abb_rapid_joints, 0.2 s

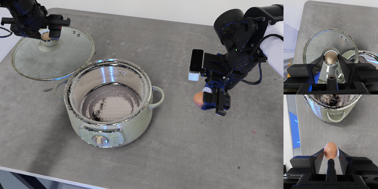R joints 26 106 101 -73 -11 -63, 341 -110 166, 5 24 -97, 100 -2 4, 42. L joints 3 104 103 -64 -1 -4, 432 333 217, 41 5 -91, 13 -99 0, 45. Camera -37 -28 629, 61 13 -78, 20 -98 0
T_ROB_R: MoveAbsJ [25.9,106.3,100.6,-73.3,-11.0,-63.2], vmax, fine, tool0;
T_ROB_R: g_MoveTo 41.8;
T_ROB_L: MoveAbsJ [3.1,103.5,103.2,-63.6,-1.2,-3.7], vmax, fine, tool0;
T_ROB_L: g_MoveTo 45.3;

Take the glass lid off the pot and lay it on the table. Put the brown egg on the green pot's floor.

T_ROB_R: MoveAbsJ [32.6,109.6,109.6,-73.7,-10.7,-47.1], vmax, fine, tool0;
T_ROB_R: g_MoveTo 31.2;
T_ROB_L: MoveAbsJ [10.4,109.4,108.7,-60.3,3.0,3.9], vmax, fine, tool0;
T_ROB_L: g_MoveTo 34.1;
